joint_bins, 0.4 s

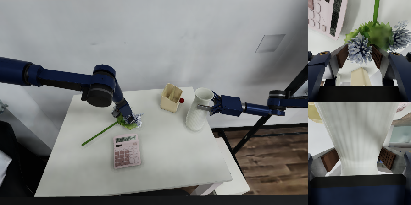R joints -37 36 -71 34 -66 -140, 494 -208 192, 23 97 1, -97 23 -1, 69. L joints 0 62 -98 -76 68 145, 457 118 111, 25 -7 -97, 80 58 17, 45. Torso joints 72. Base. Camera 23 -1 678, 69 -1 -73, -1 -100 0

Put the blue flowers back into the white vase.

131 120 118 128 132 130 196 117 124 125 117 131 130 121 128 128 128 128
